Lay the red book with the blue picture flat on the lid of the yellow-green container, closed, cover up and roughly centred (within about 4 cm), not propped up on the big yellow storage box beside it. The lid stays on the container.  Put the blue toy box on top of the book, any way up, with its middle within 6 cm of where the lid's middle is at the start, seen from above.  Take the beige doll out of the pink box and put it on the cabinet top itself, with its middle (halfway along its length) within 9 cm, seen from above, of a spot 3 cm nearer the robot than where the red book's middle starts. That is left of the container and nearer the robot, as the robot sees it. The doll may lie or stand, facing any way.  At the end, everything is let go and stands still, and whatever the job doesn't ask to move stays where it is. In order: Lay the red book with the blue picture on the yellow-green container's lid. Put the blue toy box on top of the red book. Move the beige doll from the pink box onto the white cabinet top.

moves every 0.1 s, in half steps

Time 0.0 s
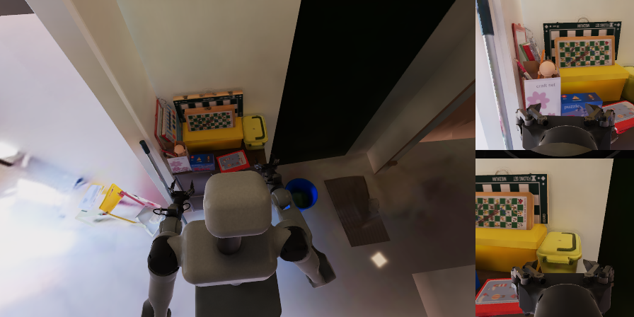C561 R532818432476525594597498525090e584805275 L426816393504526597600501495089e419796233

R487516497507496486460
R473530492516492472460
R464548488514490466465
R464552486514490464484
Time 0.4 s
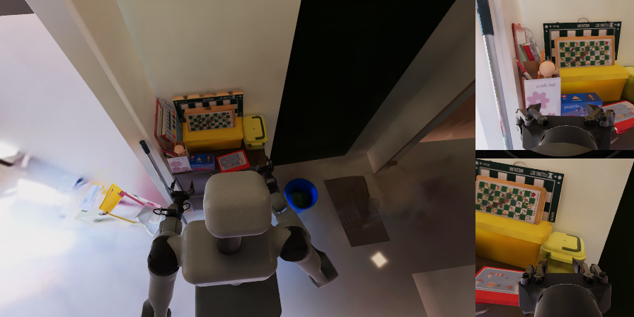C561 R527823431476519595593476528048e586804275 L426816393504526597600501495089e419796233

R464546488514490466494
R465544490514490466500
R467542490516490465500
R467542490517490467500
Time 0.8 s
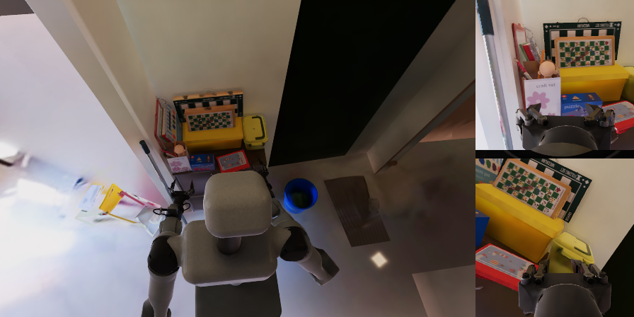C561 R520831429474514596581450529045e587804278 L426816393504526597600501495089e419796233

R467544490517492467500
R465544492516492465500
R463544492514490466500
R465540492515490468500
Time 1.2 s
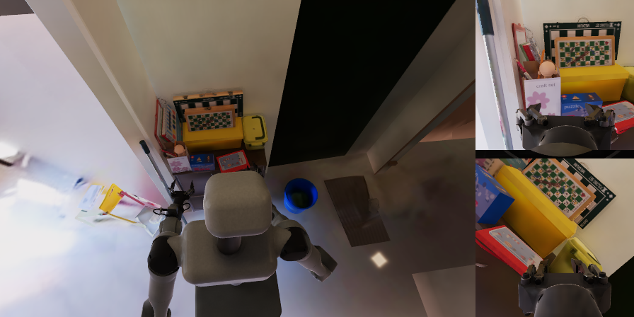C561 R514838427471510595566430527045e587805282 L426816393504526597600501495089e419796233

R465540492517490467500
R465542492516490465500
R465542492516490465500
R465540492516492465500
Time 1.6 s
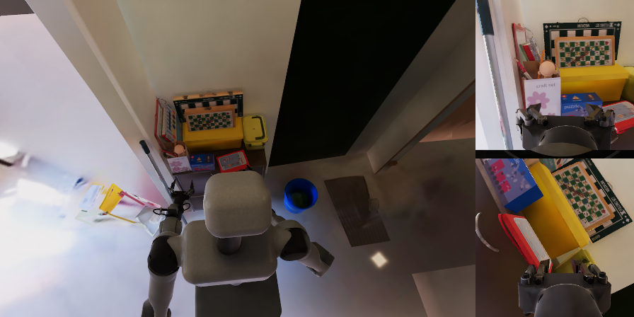C561 R508845425466505594545413521045e586806286 L426816393504526597600501495089e419796233

R465542492517492467500
R465540492517490467500
R481526496509494479500
R483520498508496484500
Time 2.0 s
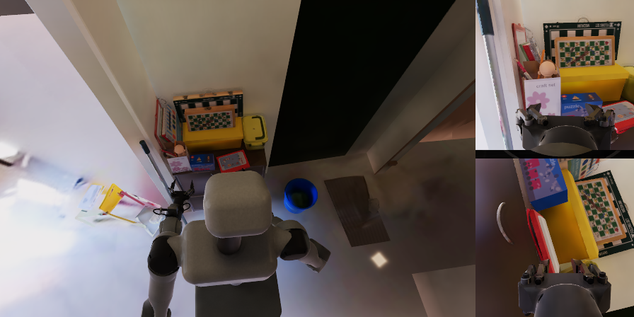C561 R501853423462503592523403512045e583808291 L426816393504526597600501495089e419796233

R479520497511496479500
R478526495509494479500
R487514499505496488500
R492512502506498490500
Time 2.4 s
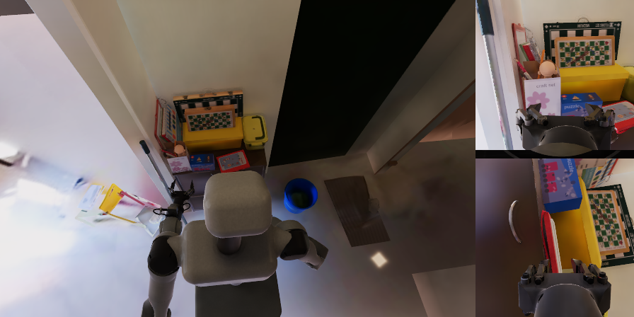C561 R498856422459502591511401507045e582809294 L426816393504526597600501495089e419796233

R489510498506498490500
R487514497505498488500
R489510498505498488500
R489510498506498490500
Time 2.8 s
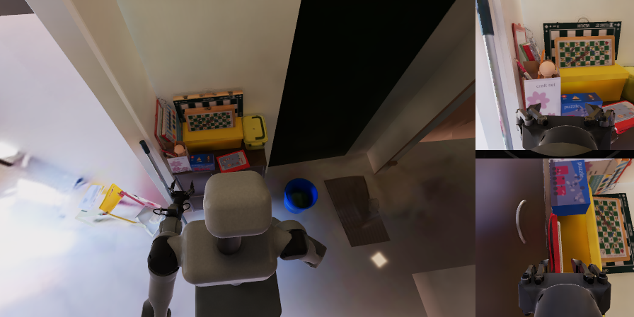C561 R496859421458502591503400503045e580809295 L426816393504526597600501495089e419796233

R489510498506496490500
R492510500504498493500
R499504502
hold
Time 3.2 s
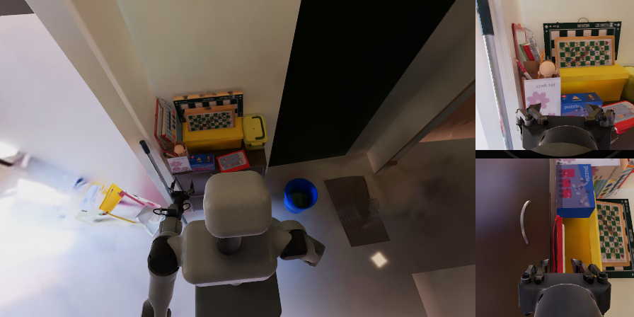C561 R495860421457501590499400501045e579810296 L426816393504526597600501495089e419796233

hold
hold
R495500512
R491500521
R489498523
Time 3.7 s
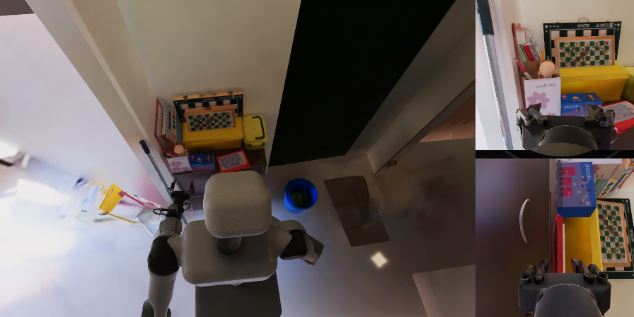C561 R494860424457501590499400500045e578810298 L426816393504526597600501495089e419796233

R491500513
R492502508
R492502510
R493500514
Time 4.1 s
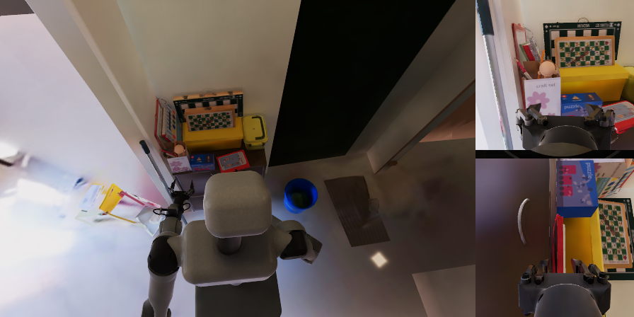C561 R493860426457501590499400500045e577811300 L426816393504526597600501495089e419796233

R493500514
R493502514
R494502508
R497502503498498500460
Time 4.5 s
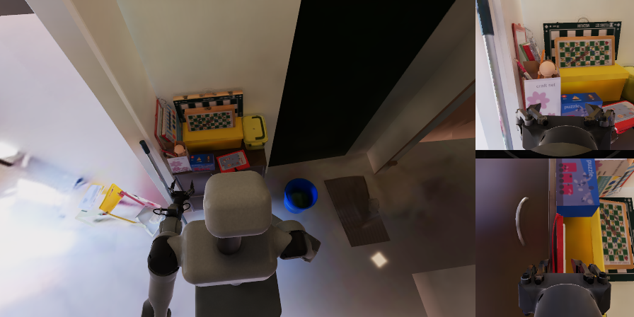C561 R492860428457501590499400500045e575811301 L426816393504526597600501495089e419796233

R498502500498498500460
R500500500500500500467
R500500500500500500487
R502502500500500500489
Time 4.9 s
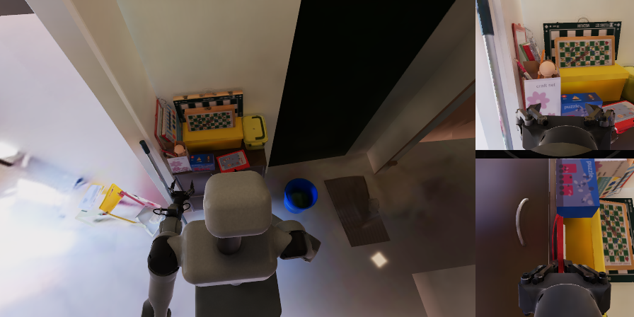C561 R491860428457501590499400501012e576811301 L426816393504526597600501495089e419796233

R502502500500500500489
R500502500500500500489
hold
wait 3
R506458480496502499490
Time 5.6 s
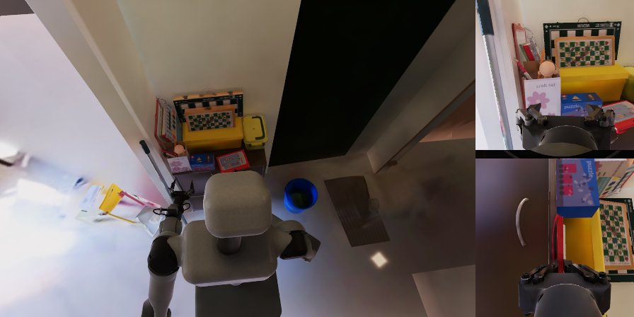C561 R491860428457501590499400500012e575811301 L426816393504526597600501495089e419796233

R509414461493504498490
R511386442494504499490
R511384436494504499490
R521390452494504499490
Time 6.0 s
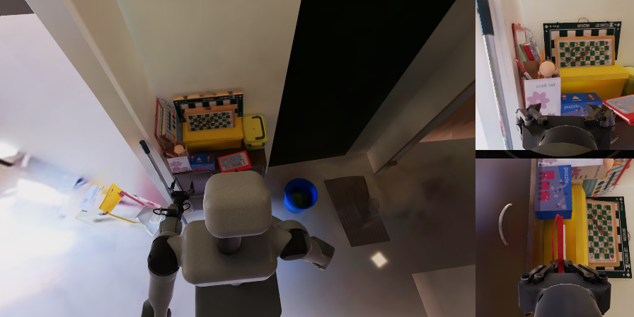C561 R494842418461510592496400509012e589804292 L426816393504526597600501495089e419796233

R530394470494504499490e547466456
R546398503495506497490e537472466
R555404522496508499490
R554418536496506499490
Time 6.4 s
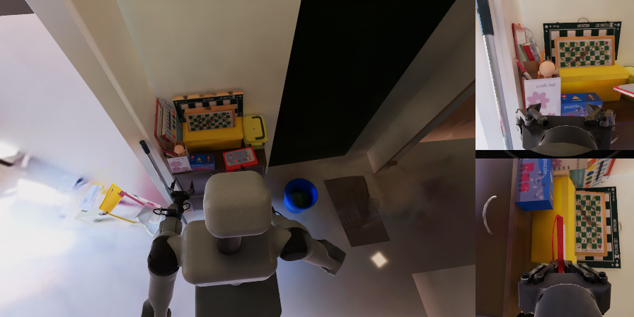C561 R503826418465517592495401516012e597798288 L426816393504526597600501495089e419796233

R546430538498504499490
R545438543499504496490e505496497
R546440545498506499490e496504493
R546442547496508501490
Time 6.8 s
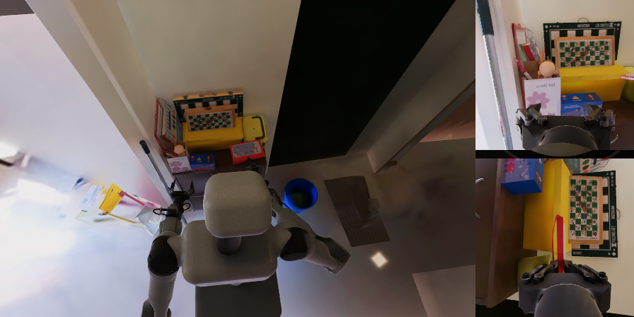C561 R512817426469522592494403522012e600796289 L426816393504526597600501495089e419796233

R542446547498504499490
R542444554500504498490
R543446558500504498490e493508522
R539450559500504498490e485514524
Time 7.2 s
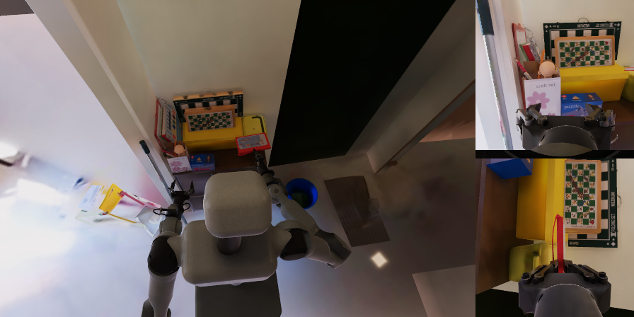C561 R520810436471527592493404526012e601796295 L426816393504526597600501495089e419796233

R542456564498506499490
R537468567498506499490
R534472572500506498490
R526488572498506499490
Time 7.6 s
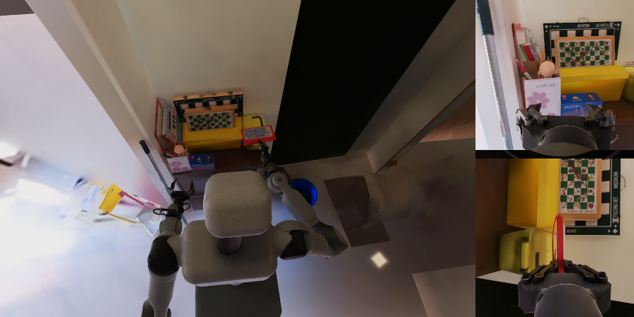C561 R527808449476531592492405530012e598797303 L426816393504526597600501495089e419796233

R520496573498504499490
R509506572496504499490
R506508567496504499490e463516552
R501500545e471514532
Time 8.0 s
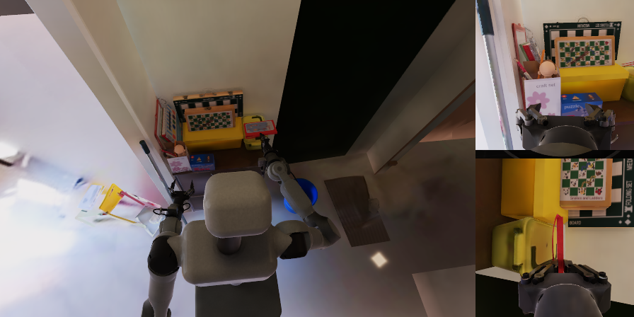C561 R529811461478536591492407535012e594799313 L426816393504526597600501495089e419796233

R498500535
R500504535502502500490
R498506533
R494502528
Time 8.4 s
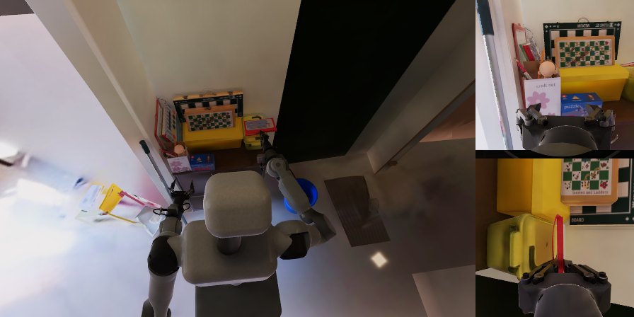C561 R530814467479536591492407535012e590801317 L426816393504526597600501495089e419796233

R497498521
R495496515
R495496514
R493498514
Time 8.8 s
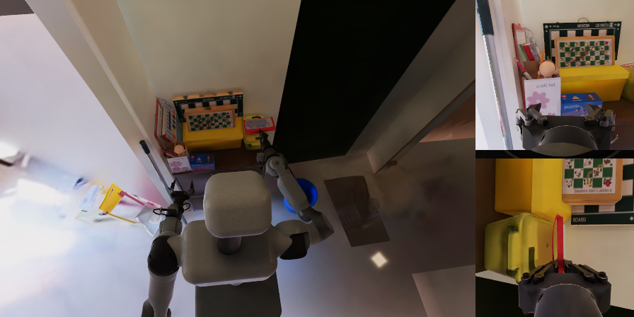C561 R529816470479536591492407535012e588801319 L426816393504526597600501495089e419796233

R495500514
R495500512
R496498509
R497496505
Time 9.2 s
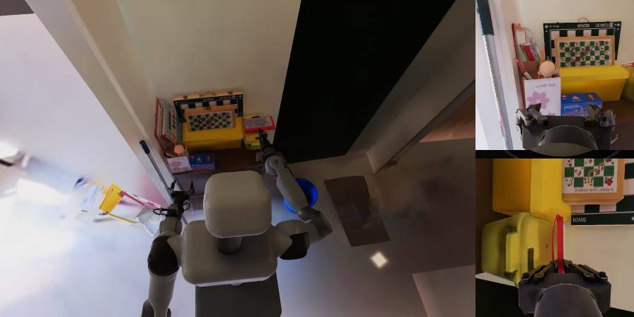C561 R528817472479535591492406534012e587802320 L426816393504526597600501495089e419796233

R498496500
R498496500
R498496500
R498496500
R498496500
R498496500
R498496500
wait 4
R500498500500500500540
R500498500500500500540
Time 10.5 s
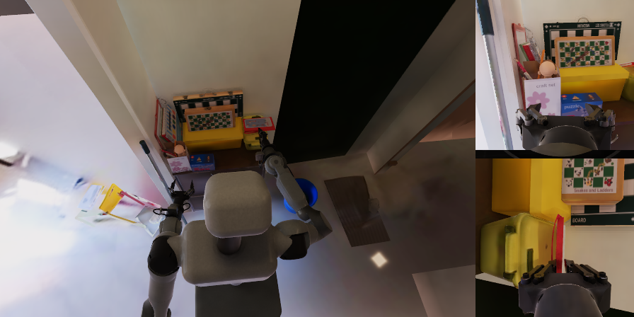C561 R528816472479535591492406534028e587802321 L426816393504526597600501495089e419796233

R500498500500500500540
R500500500498500500540
R500502500498500500538
R502500500500502500526
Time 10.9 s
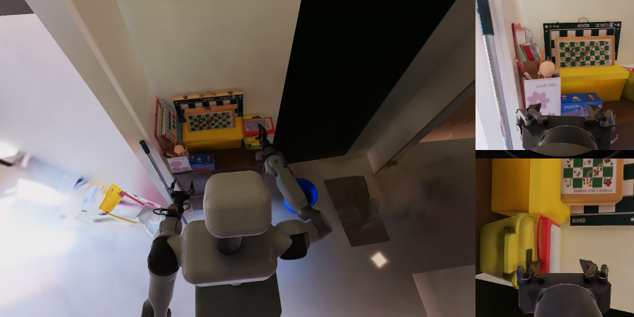C561 R528816472479535591492407535078e587802321 L426816393504526597600501495089e419796233

R502502500500502500511
hold
R500504498
hold
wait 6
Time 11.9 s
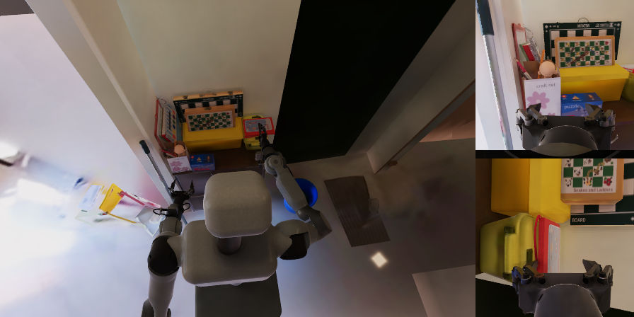C561 R528816472480535591492406535089e587802320 L426816393504526597600501495089e418797234

R506500472 L511498512492510508500
R512500446 L524498523481522517500
R523504435 L529486534482526521500
R530506435 L529486534482526521500
